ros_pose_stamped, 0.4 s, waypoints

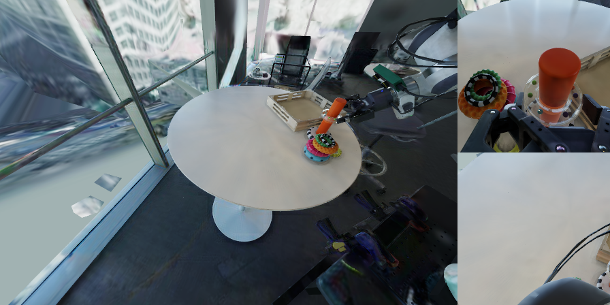R 551 -126 126, 51 64 -57, 77 -63 -1, 81. Camera 279 510 466, 60 -34 -72, -47 -88 2
pose: {position: {x: 0.5511, y: -0.1261, z: 0.1261}, orientation: {x: -0.802, y: -0.378, z: -0.416, w: 0.202}}
gripper: {position: 0.0815}

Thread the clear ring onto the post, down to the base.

pose: {position: {x: 0.5601, y: -0.1332, z: 0.0727}, orientation: {x: -0.809, y: -0.377, z: -0.407, w: 0.194}}
gripper: {position: 0.0560}
